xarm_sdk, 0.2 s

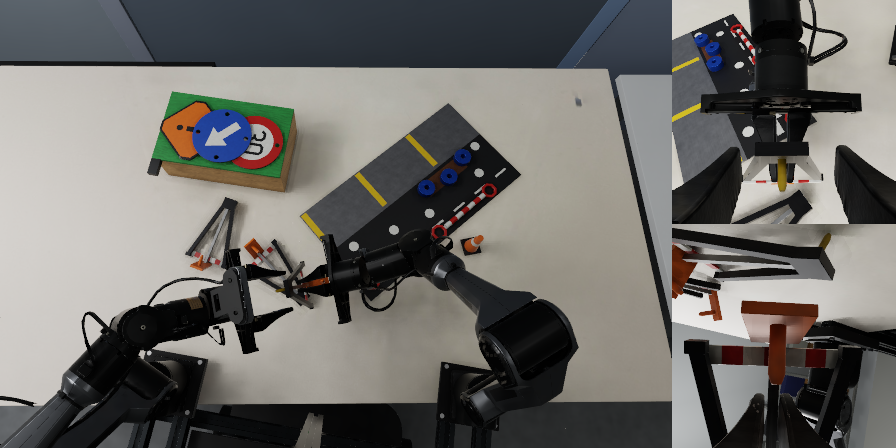R 185 41 120, -15 88 -46, -95 -25 -17, 6. L 156 72 219, 29 -80 -53, -96 -24 -16, 55. Camera 43 -14 970, 30 0 -95, 4 -100 1
right.set_servo_cartesian([185.5, 40.7, 120.1, -159.8, 60.6, -57.5])
right.set_gripper_position(49)
left.set_servo_cartesian([155.9, 72.1, 219.3, -163.4, -56.7, -89.7])
left.set_gripper_position(472)

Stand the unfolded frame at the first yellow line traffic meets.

right.set_servo_cartesian([185.7, 40.9, 120.1, -159.7, 60.6, -57.5])
right.set_gripper_position(0)
left.set_servo_cartesian([159.8, 66.6, 217.2, -161.4, -56.6, -91.0])
left.set_gripper_position(462)
